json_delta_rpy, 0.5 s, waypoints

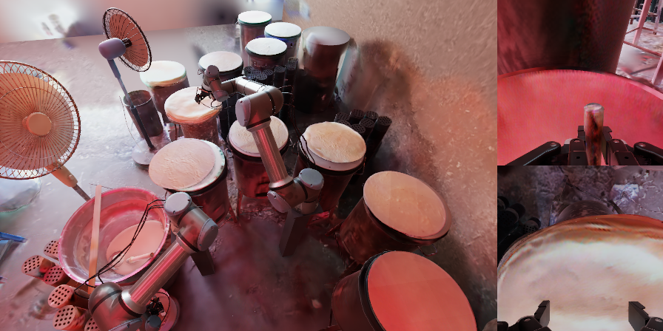R 801 124 916, 43 24 -87, -50 87 0, 87. L -179 618 205, 81 -7 -59, -7 -100 2, 20. Camera -548 115 1823, 62 -14 -77, -22 -98 0

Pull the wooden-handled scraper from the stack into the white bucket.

{"right": {"grip": 1.00}, "left": {"position": {"x": 2.0, "y": -1.9, "z": -4.3}, "rotation": {"roll": -0.2, "pitch": 0.0, "yaw": 0.0}, "grip": 0.00}}
